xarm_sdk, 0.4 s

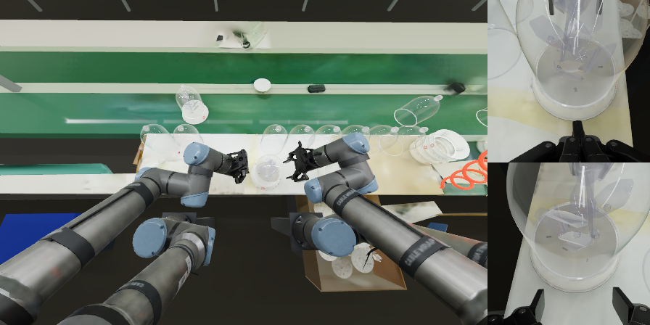R 273 -209 70, -5 53 -85, 100 9 0, 76. L 259 -17 78, 4 -53 -85, -100 -9 0, 0. Camera 71 -1 755, 33 0 -94, 0 -100 1
right.set_servo_cartesian([272.7, -208.5, 69.6, -179.7, -32.2, 94.8])
right.set_gripper_position(735)
left.set_servo_cartesian([259.3, -16.7, 78.2, 179.9, -32.1, -85.0])
left.set_gripper_position(4)

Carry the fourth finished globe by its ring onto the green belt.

right.set_servo_cartesian([272.7, -205.7, 49.2, -179.7, -32.0, 94.8])
right.set_gripper_position(730)
left.set_servo_cartesian([259.5, -19.7, 57.8, 179.8, -32.1, -85.0])
left.set_gripper_position(0)
